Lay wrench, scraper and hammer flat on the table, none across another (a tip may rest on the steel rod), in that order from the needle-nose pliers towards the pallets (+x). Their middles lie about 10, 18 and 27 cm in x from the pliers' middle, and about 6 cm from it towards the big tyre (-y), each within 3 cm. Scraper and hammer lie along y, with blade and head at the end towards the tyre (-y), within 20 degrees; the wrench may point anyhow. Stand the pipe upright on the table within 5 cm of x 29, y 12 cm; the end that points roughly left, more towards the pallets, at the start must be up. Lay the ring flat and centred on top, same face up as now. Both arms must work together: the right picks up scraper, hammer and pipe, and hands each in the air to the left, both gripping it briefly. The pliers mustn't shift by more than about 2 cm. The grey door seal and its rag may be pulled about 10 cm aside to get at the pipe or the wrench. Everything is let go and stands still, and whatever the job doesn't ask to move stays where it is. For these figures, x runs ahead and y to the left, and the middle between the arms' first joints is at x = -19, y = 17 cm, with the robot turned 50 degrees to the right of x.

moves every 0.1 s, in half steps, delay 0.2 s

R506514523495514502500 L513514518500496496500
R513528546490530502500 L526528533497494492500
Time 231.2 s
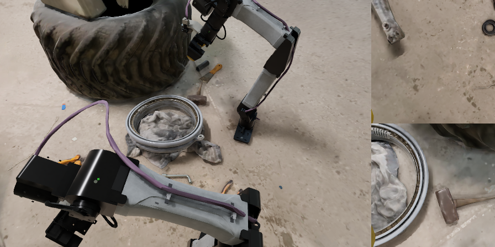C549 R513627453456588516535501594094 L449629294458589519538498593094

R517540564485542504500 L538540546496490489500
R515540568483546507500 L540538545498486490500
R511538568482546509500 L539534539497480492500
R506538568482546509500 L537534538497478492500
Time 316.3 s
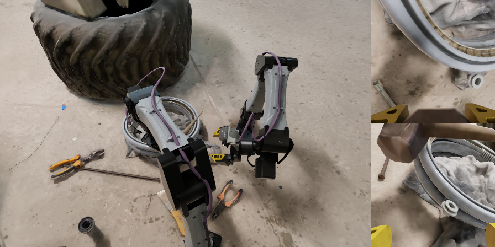C549 R529662363410536526515470594069 L489661363527595518551470581041

R534522517501516485500 L449542419474556516490
R522516520503516486500 L453542419473556518490
R519516516503514486500 L458540419473556518490
R517516515504512487500 L468542421469556518490
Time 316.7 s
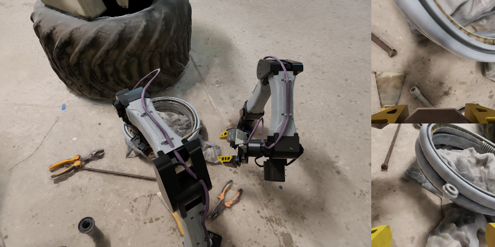C549 R535664362411537526516471594069 L482661358522597514572474565041

R518518513505512485500 L476542423465556516490
R516516512504510487500 L481540426462556517490
R513512511504508488500 L485538428460556518490
R509508509502506492500 L485538426455556518490
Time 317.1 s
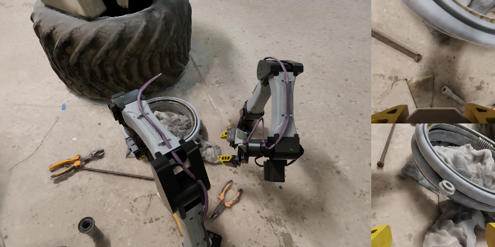C549 R535665363412538529518470594069 L477663354516598509588482544041

R506506505 L485538423454556517490
R504504502 L486536424452556516490
L484538420449556517490
L483538418445558515490
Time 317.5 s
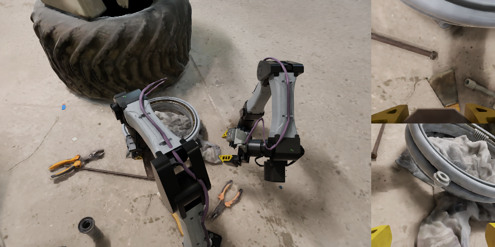C549 R537666364415542532520468593069 L475664352510599503597490521041

L479538416445558517490
L477534415443558516490
L474534413442560518490
L471532414442560518490
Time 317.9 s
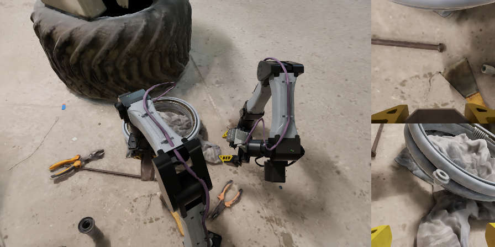C549 R537666364415542533520468593069 L475665350505600496600495497041

L469532413443560521490
L468528412444562523490
L464524415449562526490
L462524414452564530490
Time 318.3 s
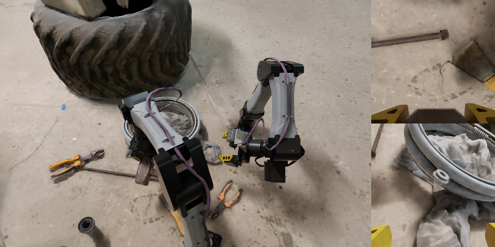C549 R537666364415542533520468593069 L475668347500599488596497471041

L459524412456564534490
L461538407455562536490
L461550407457562537490
L462562410457558537490
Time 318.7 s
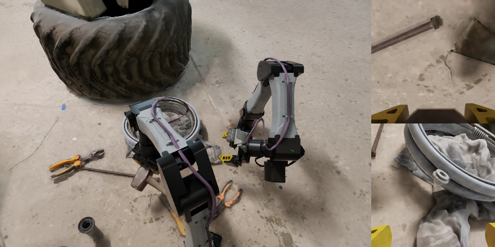C549 R537666364415542533520468593069 L476672342493599485585499447041

L460562418461552539490
L454548430463542539490
L452540438465534539490
L450532444467528539490
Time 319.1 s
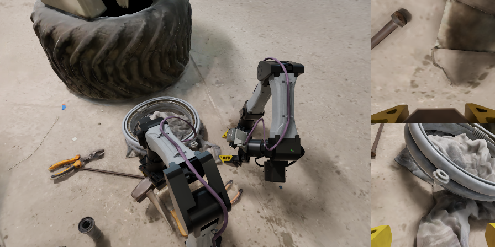C549 R537666364415542533520468593069 L479681335486598485569499428041

L449530441467522539490
L452528438465518539490
L452520440465514539490
L450516444465512539490
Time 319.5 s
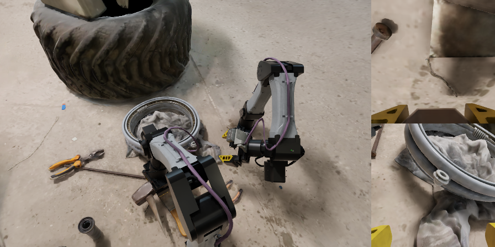C549 R537666364415542532520468593069 L479687333483598488560501420041

L450516444465510539490
L450516444465508539490
L452520440465508539490
L452518440465508539490
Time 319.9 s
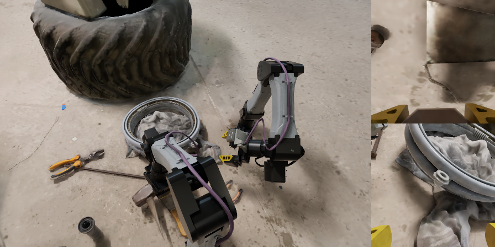C549 R537666364415542532520468593069 L479689333481598489557502418041

L452512440466506537490
L450504444466504537490
L449500446466504537490
L450500444466504537490
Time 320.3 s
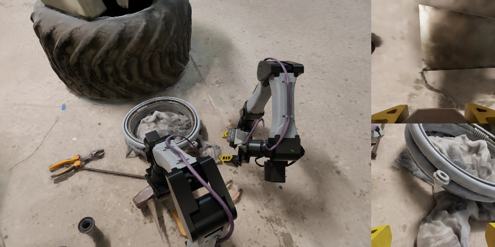C549 R537666364415542532520468593069 L480692332481598489555502417041

L450500444466502537490
L452498445466502537490
L452494452470502534490
L452490461472502533490
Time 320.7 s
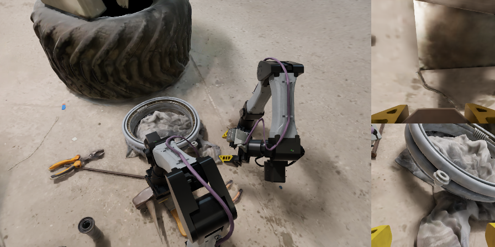C549 R537666364415542532520468593069 L479693331479597487554501416041

L456488467476502530490
L461490471480500528490
L466490474481500524490
L470490479485500522490
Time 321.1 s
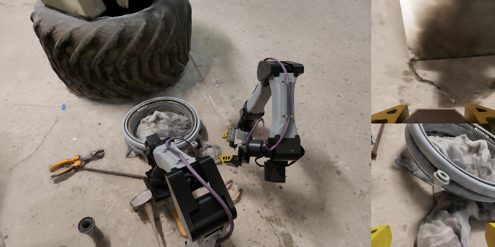C549 R537666364415542532520468593069 L477693328474595483554500416041

L474490480487500518490
L478490485490500515490
L482490487491500513490
L487492489493500510490
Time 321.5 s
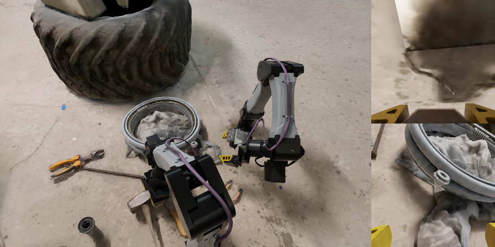C549 R537666364415542532520468593069 L475693327470593479554499416041

L490494493495500506490
L496498496
hold
hold
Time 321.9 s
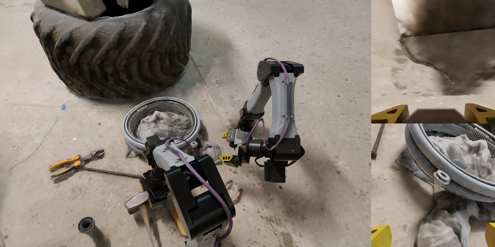C549 R537666364415542532520468593069 L474692325466591476553498415041

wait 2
L499512502
L499526502
L499536502
L498540504
L496532509505500503490
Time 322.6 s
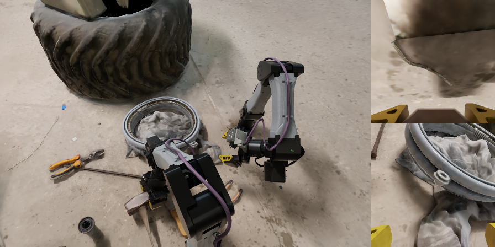C549 R537666364415542532520468593069 L474694325466590474553496415041

L494526513507500504490
L494520513507500504490
L495518511507500504490
L496514509505500503518
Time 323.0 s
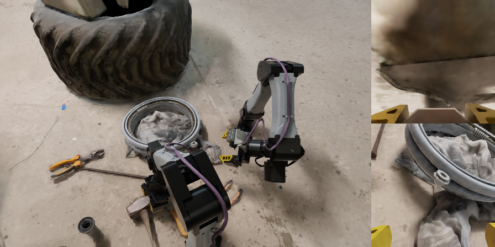C549 R537666364415542532520468593069 L474699324466590474553496416041

L496508507505500503518
L498504508504500502517
L514514516510498489500
L521520517512498484500
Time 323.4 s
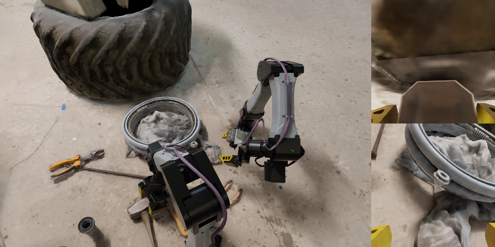C549 R537666364415542532520468593069 L471698323459587472553497415057

L519520516512498484500
L521504517512498484500
L520486519512498484500
L521464517512498484500
L522448513511498483500
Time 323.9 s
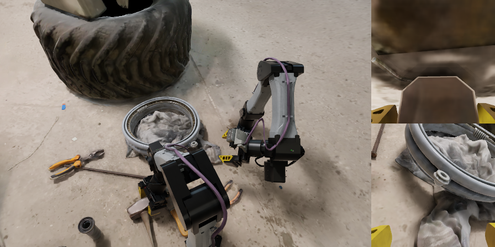C549 R537666364415542532520468593069 L471698324458586472552498415057

L527440504507500481500
L528436503505500480500
L530462497504500479500
L533492492500498478500
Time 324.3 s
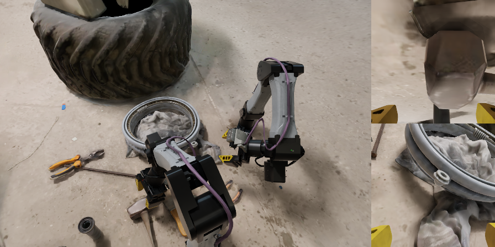C549 R537666364415542532520468593069 L469687326456586476552503415058

L534514490498500477500
L531520495500500478500
L529520501504500479500
L527520504504498479500
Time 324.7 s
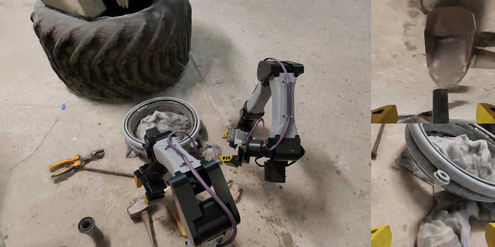C549 R537666364415542532520468593069 L470682325456586475552502415058

L525518504504498482500
L522516504504498484500
L518514504504500488500
L512512504503500490500
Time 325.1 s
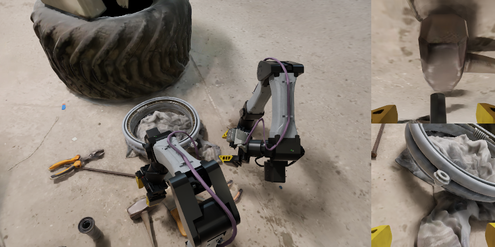C549 R537666364415542532520468593069 L471682325460588475553500415058

L506508501
L503506499
L501504498
hold
